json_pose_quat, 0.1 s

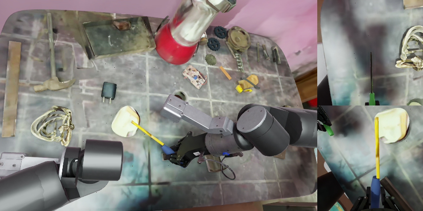R 226 -61 115, 0 26 -96, 78 -61 -16, 18. L 206 137 65, 6 -11 -99, 99 -12 7, 12. Camera 150 200 703, 31 -36 -88, -12 -93 34
{"right": {"position": [0.226, -0.061, 0.115], "rotation": [0.119, -0.894, -0.428, -0.059], "gripper": 0.018}, "left": {"position": [0.206, 0.137, 0.065], "rotation": [0.062, 0.749, 0.659, -0.014], "gripper": 0.012}}

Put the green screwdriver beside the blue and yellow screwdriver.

{"right": {"position": [0.215, -0.054, 0.115], "rotation": [0.110, -0.942, -0.313, -0.051], "gripper": 0.000}, "left": {"rotation": [0.062, 0.750, 0.659, -0.013], "gripper": 0.000}}
